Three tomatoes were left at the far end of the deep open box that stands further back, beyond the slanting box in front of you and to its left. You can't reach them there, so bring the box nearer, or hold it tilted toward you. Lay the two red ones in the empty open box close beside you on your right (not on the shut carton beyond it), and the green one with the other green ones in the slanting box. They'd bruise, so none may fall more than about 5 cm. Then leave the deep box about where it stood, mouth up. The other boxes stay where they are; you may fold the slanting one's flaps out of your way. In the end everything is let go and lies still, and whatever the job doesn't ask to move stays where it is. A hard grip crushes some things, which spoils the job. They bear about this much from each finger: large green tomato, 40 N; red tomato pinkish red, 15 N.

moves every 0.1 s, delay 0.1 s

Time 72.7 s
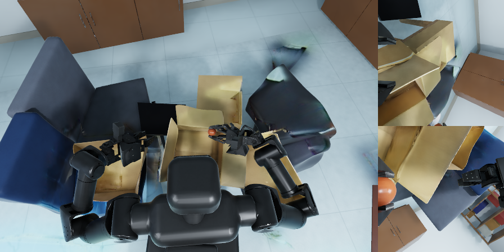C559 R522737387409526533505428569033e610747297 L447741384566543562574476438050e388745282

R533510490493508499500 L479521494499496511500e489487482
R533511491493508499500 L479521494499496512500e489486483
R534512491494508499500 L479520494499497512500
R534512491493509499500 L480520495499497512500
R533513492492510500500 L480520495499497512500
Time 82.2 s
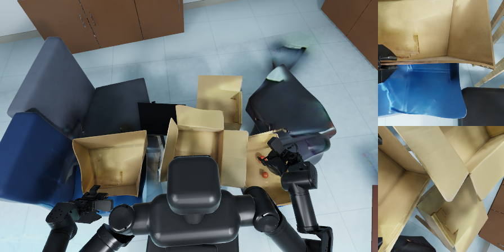C559 R591768378462569561570479568104e609741262 L386796325519588544497545411005e389702230

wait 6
L501500503
L502500507
L506500515
L509501521
L511500527500502500496
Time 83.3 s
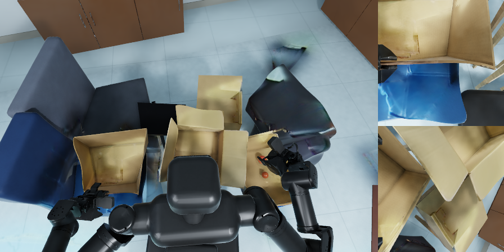C559 R591768378461569561570479568104e610741262 L387796329518588544497545411005e388703233

L512500530
L512500533
L512500532500501499496
L512500532
L511501531500502500496
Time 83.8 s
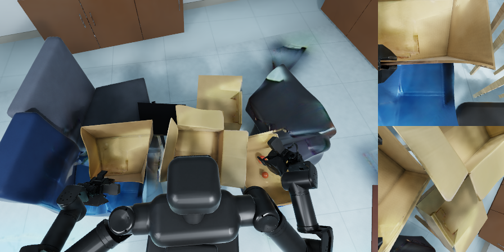C559 R591768378461569561570479568104e610741262 L392795345520588544495546411005e380707244

L510501531
L510501531
L510501532500501500496
L510501532
L509501532
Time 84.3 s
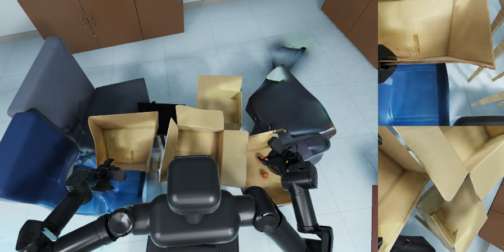C559 R591768378461569561570479568104e610741262 L398796361521588543493546411005e373707261

L508501531500501500496
L508501531
L507501531500501501496
L508501532
L508501532499501501496
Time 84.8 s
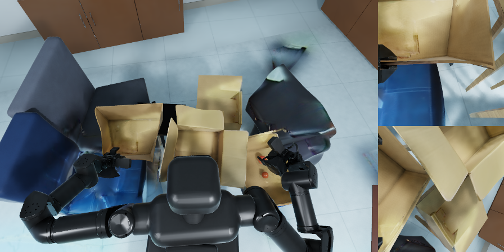C559 R591768378461569561570479568104e610741262 L403795377523587543492546412005e369702282

L507501532
L506502531500501501496
L507502531
L507501532500501501496e514487541
L508501532e516489539
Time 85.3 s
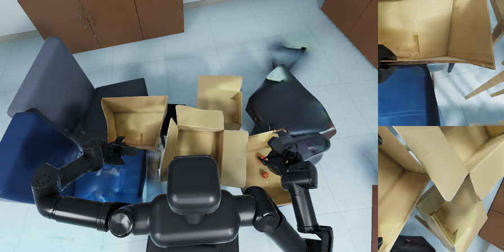C559 R591768378461569561570479568104e610741262 L407796393523588542490545412005e372696303

L506500532500501501496
L506501532
L507501533500501501496
L509502531
L511502528500501501496
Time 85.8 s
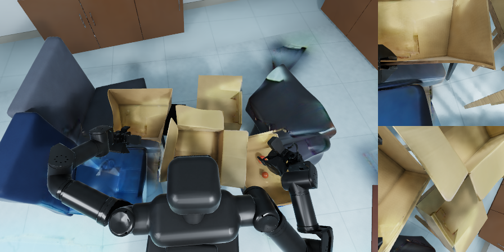C559 R591768378461569561570479568104e610741262 L412796409524588542487545412005e380693321

L515505521
L518506517
L521508511
L523509509
L523509507
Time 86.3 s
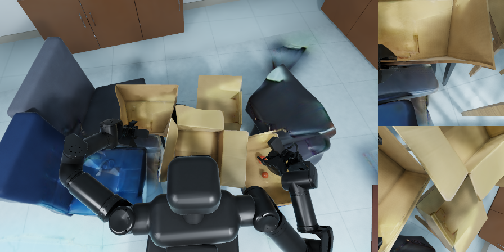C559 R591768378461569561570479568104e610741262 L422798418524588541486545412005e387695331

L521509505
L517509504
L514509502
L509508501
L506508500
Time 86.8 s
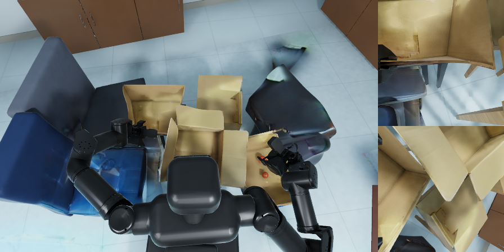C559 R591768378461569561570479568104e610741262 L431802421524588542486546412005e392698336

L502507499
L500505499
L498504499500500500522
L498503499500500500522
L498502499500500500518
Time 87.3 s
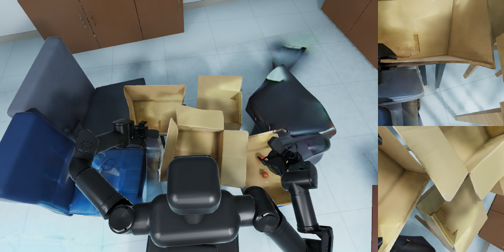C559 R591768378461569561570479568104e610741262 L433804421525587542486546412014e393699337

L498502500499500501506
L498502499
L499502500
L498502499
hold
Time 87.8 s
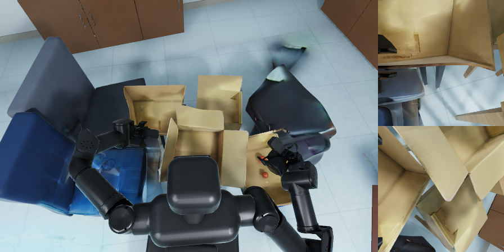C559 R591768378461569561570479568104e610741262 L433804421524588542486546412025e393699337

L499495497500500500524
L499490495500500500524
L498478490500500500517
L498468486500500500505
L496460483501500500540
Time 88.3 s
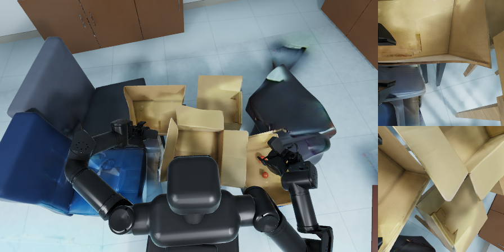C559 R591768378461569561570479568104e610741262 L431799418524588541487545412048e390695334

L495457481501501500540
L492457480500501499540
L490457482501500499526
L492468488501500500515
L496478492501501500506
